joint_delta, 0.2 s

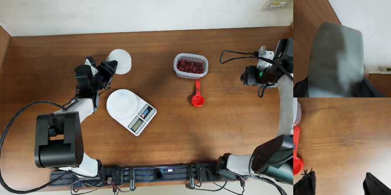R joints -22 86 80 -62 -7 -11, 327 -359 208, 40 -3 -92, -15 -99 -3, 45. L joints 1 96 42 31 28 -60, 447 181 141, 82 -45 -35, 16 -41 90, 51. Camera -15 51 864, 39 -1 -92, -4 -100 0

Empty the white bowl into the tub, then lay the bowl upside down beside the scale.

R499510499499511500501 L548474459485561475494
